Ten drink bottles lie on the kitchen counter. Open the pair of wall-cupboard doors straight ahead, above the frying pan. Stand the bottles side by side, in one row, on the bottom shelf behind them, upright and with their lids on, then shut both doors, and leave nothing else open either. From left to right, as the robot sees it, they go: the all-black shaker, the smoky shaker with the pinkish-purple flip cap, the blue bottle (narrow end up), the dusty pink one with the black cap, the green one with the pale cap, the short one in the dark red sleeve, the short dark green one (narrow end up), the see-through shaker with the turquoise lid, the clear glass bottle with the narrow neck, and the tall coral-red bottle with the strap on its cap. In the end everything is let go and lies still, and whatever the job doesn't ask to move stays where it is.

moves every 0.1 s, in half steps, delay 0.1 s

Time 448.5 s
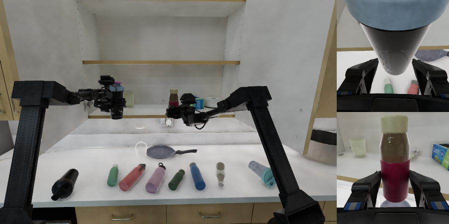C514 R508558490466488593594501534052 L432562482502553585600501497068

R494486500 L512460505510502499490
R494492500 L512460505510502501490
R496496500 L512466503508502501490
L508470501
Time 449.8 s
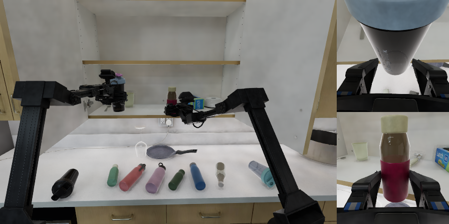C514 R504555494464487592593501537052 L434552488502542591600501497067

R521500546 L512534557
R521500542 L509536547
R513496545 L505532546
R512496533 L505534534
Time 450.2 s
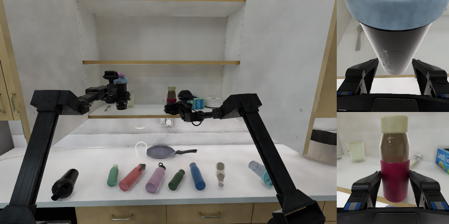C514 R505556501464488593593501536052 L435552497503540592600501496067

R512500531 L504534528
R516500533 L500536530
R516496527 L502536522
R518498525 L499536520
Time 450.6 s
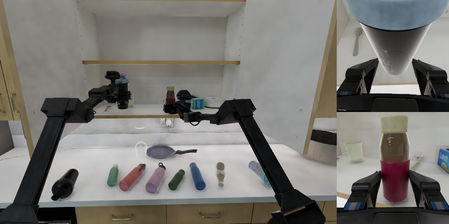C514 R503556506464488593593501536052 L435552501503540592600501496067

R518496525 L501534520
R515498519 L501536516
R519500517 L497538512
R517502515 L499538512
